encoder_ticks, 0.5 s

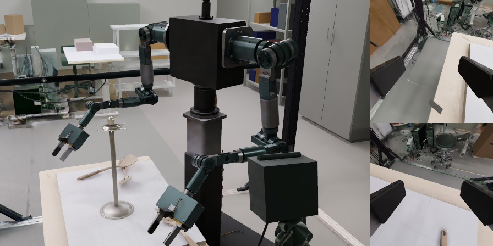R joints -100 79 98 -102 22 47 -9, 599 -393 176, 74 4 -68, 1 -100 -4, 80. L joints -80 -90 102 -102 15 46 -17, 602 411 179, 74 1 -67, 0 -100 -1, 80. Torso joints 168. Base. Camera 1249 1338 978, -59 -73 -34, -78 63 0
911,2941,3168,891,2293,2577,1948,80,1138,1029,3214,883,2220,2573,1849,80,168,0,0,2048

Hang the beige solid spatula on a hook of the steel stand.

911,2939,3171,888,2300,2582,1948,43,1138,1029,3214,883,2220,2573,1849,80,168,1,0,2049
